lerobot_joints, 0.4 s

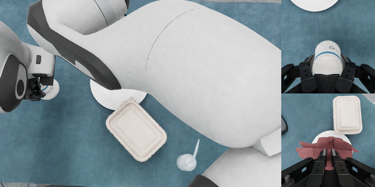R joints 28 16 8 -109 -5 104 131, 433 44 206, -25 -24 -94, -68 73 -1, 10. L joints 3 -12 0 -160 0 148 47, 378 269 132, 0 0 -100, -100 -2 0, 56. Camera 152 -24 889, 25 0 -97, 2 -100 0
{"right_j1.pos": 27.8, "right_j2.pos": 15.8, "right_j3.pos": 8.5, "right_j4.pos": -108.6, "right_j5.pos": -5.2, "right_j6.pos": 103.7, "right_j7.pos": 130.6, "right_grip.pos": 12, "left_j1.pos": 3.1, "left_j2.pos": -12.0, "left_j3.pos": -0.2, "left_j4.pos": -159.7, "left_j5.pos": -0.3, "left_j6.pos": 147.7, "left_j7.pos": 47.2, "left_grip.pos": 66}

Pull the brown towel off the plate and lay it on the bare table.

{"right_j1.pos": 27.6, "right_j2.pos": 15.6, "right_j3.pos": 8.7, "right_j4.pos": -108.3, "right_j5.pos": -5.1, "right_j6.pos": 103.3, "right_j7.pos": 130.4, "right_grip.pos": 0, "left_j1.pos": 3.1, "left_j2.pos": -12.0, "left_j3.pos": -0.2, "left_j4.pos": -159.7, "left_j5.pos": -0.3, "left_j6.pos": 147.7, "left_j7.pos": 47.2, "left_grip.pos": 66}
